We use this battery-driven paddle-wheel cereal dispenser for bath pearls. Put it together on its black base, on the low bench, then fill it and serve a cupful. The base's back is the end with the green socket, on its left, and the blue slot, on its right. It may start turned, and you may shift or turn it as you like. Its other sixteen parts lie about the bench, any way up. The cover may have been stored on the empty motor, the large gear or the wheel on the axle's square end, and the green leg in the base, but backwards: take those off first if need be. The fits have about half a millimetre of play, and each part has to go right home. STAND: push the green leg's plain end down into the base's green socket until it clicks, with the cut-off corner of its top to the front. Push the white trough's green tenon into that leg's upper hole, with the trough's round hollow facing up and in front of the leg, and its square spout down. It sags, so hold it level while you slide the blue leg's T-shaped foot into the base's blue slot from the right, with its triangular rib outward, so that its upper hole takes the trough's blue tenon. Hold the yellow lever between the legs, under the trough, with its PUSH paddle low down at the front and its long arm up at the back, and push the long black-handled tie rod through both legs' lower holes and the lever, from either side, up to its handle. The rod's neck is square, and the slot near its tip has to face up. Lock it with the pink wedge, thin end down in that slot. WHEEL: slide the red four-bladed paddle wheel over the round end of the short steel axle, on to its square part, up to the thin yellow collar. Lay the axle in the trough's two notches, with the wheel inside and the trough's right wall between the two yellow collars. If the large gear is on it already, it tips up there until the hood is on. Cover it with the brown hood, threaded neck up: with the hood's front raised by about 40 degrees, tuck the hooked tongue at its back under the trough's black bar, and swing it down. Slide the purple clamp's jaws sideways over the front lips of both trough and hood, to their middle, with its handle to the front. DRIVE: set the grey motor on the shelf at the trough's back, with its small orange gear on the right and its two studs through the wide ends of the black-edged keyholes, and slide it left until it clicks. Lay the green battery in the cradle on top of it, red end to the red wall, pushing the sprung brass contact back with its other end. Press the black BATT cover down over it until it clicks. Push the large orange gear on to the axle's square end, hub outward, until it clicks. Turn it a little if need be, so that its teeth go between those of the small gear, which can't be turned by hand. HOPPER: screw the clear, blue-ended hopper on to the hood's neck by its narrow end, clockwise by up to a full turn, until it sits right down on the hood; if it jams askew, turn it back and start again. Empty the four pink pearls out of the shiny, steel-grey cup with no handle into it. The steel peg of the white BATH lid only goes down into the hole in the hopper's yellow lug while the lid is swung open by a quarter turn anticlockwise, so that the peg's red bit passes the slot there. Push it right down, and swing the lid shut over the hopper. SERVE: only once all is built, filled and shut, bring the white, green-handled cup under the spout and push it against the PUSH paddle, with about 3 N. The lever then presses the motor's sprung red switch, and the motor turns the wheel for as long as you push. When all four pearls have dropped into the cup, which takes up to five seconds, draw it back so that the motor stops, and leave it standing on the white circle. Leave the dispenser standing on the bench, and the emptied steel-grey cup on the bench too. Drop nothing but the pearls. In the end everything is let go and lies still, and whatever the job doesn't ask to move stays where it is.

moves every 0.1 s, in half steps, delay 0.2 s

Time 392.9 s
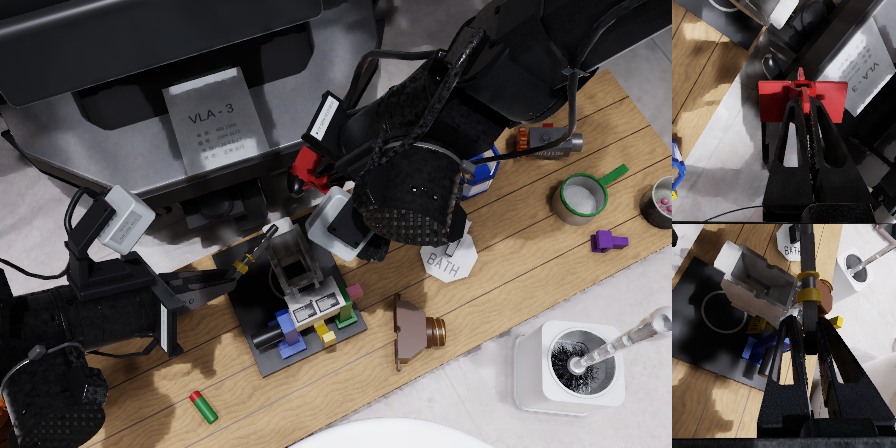C569 R475644290581546537559443442008 L494637313452587511419452534002

R523476508469472451493 L486498484
R514492503481482470493 L495502490
R507508498491494488493 L496504492
R503508497 L499502496
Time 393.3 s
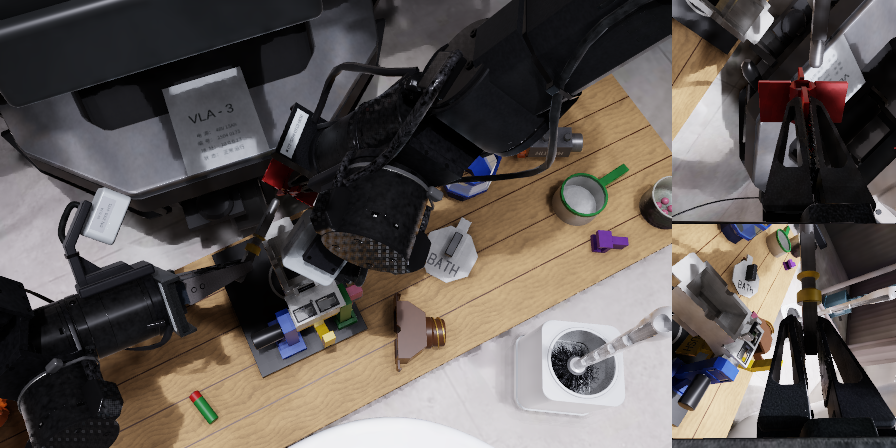C569 R480639292585527546544416468008 L489634309452586514418450528003

hold
R503498497
R503498497
R503496497
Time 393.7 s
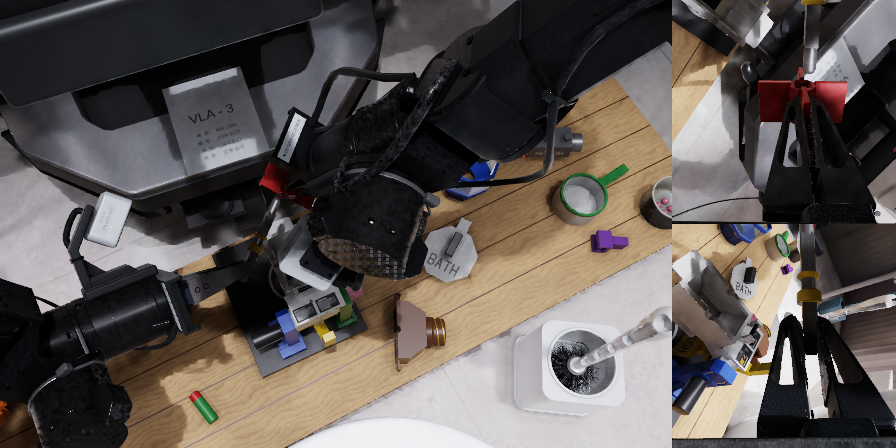C569 R480640292584526547543415470008 L489634309452586515418449527003

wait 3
L496502501499500497498
L491502501
L487502502498498499498
L485502501
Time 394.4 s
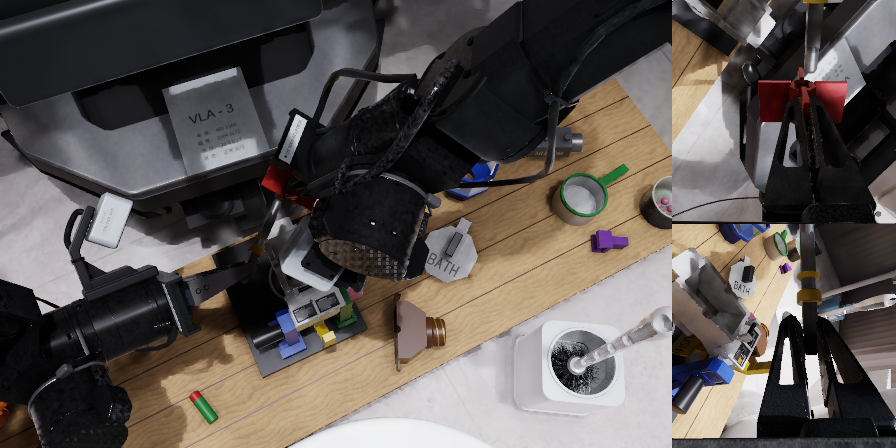C569 R480640292585526547543415470008 L489635309452587515418450527003

L489500502
L494500506
L497500503
L497500503
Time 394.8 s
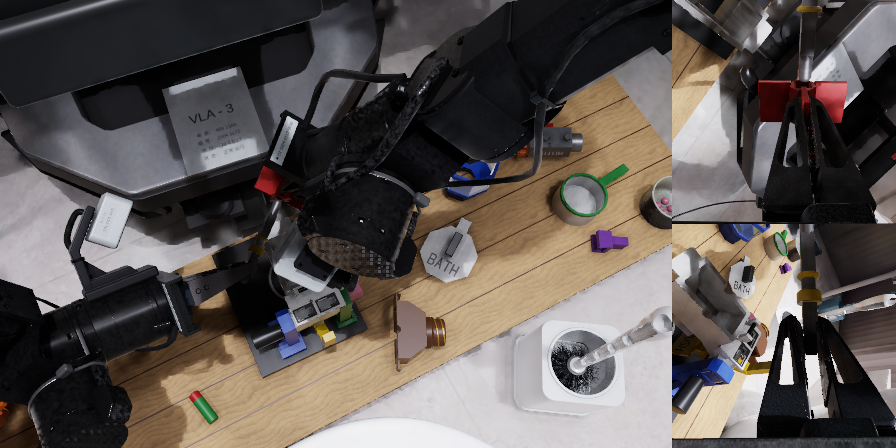C569 R480640292585526547543415470008 L488635308452587513417450526003

L497500503
L497500503
L497498503
L497500501
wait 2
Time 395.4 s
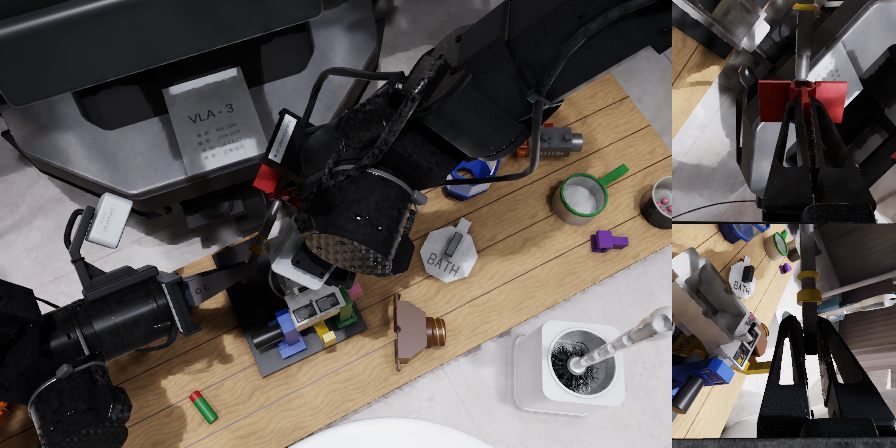C569 R480640292585526547543415470008 L487635309452587514418450527003

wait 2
L501500496
L502500494
L502500494
L503502492
L501502492
L501502492
